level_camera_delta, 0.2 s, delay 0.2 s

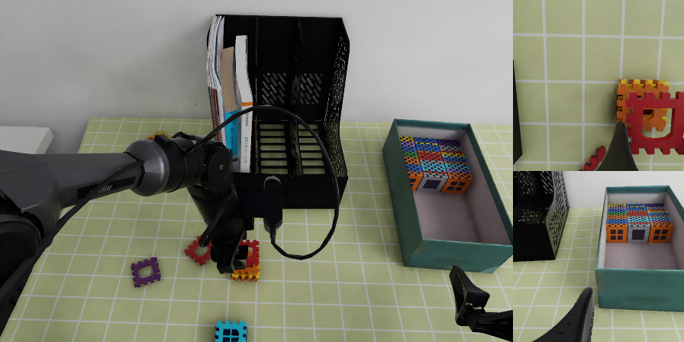R 329 478 221, -2 36 93, 100 5 0, 100. L -20 558 305, 20 98 -2, -1 -2 -100, 47. Camera 629, 1 76 65, 100 -1 0

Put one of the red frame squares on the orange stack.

R500500500500500500500 L501502501500501500488
